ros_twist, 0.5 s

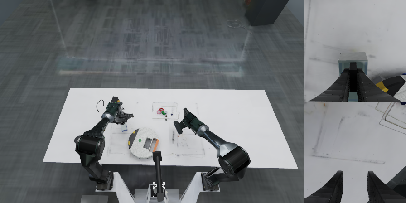R 316 -210 148, 40 -23 -89, 87 39 29, 30. L 328 225 112, 9 -2 -100, 24 -97 4, 8. Camera -110 8 1059, 53 2 -85, 1 -100 -2

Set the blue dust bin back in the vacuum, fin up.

right_twist: {linear: {x: 0.000, y: 0.000, z: 0.000}, angular: {x: 0.00, y: 0.00, z: 0.00}}
right_gripper: {position: 0.030}
left_twist: {linear: {x: -0.042, y: -0.116, z: 0.066}, angular: {x: -0.03, y: -0.17, z: -0.37}}
left_gripper: {position: 0.000}
